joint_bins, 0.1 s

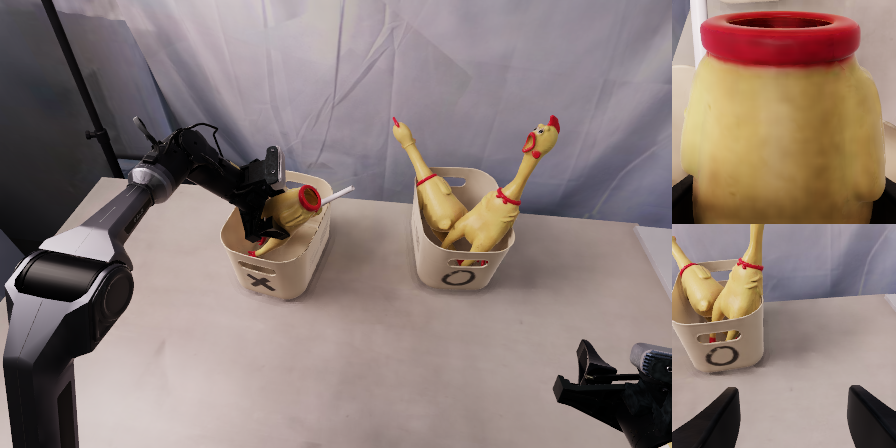R joints -5 31 -28 -2 26 2, 222 -320 282, 91 -9 -40, -10 -99 0, 57. L joints -5 126 -111 -38 66 90, 496 141 183, 26 -54 -80, -96 -19 -19, 77. Camera -21 -25 727, 68 8 -73, 12 -99 0

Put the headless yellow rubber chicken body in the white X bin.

128 128 128 128 128 128 147 129 130 132 124 127 131 91
